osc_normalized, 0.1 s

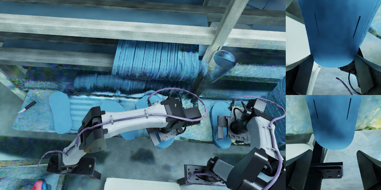R 158 -396 71, 16 -1 -99, -9 -100 -1, 86. L 122 -94 134, 15 8 -99, 49 -87 0, 77. Camera -93 1 858, 50 1 -87, 7 -100 3

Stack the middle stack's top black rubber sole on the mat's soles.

[-0.019, 0.001, 0.057, 0.000, 0.000, 0.000, -1.00, 0.000, 0.013, 0.047, 0.016, 0.000, 0.000, 0.17]
